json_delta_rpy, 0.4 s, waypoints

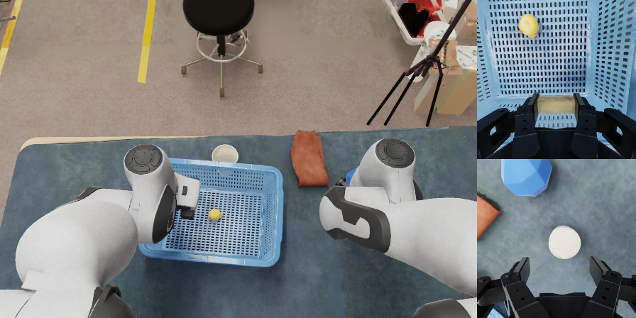R 395 -248 116, 0 -1 -100, -70 -72 0, 70. L 387 207 108, 0 0 -100, -99 11 0, 40. Camera 42 30 1137, 44 1 -90, 0 -100 -1

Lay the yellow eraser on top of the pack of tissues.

{"right": {"position": {"x": 5.6, "y": 85.8, "z": 25.7}, "rotation": {"roll": 0.1, "pitch": 0.1, "yaw": 0.0}, "grip": 0.66}, "left": {"position": {"x": -23.9, "y": 80.9, "z": 29.7}, "rotation": {"roll": -0.1, "pitch": 0.2, "yaw": 0.0}, "grip": 0.00}}
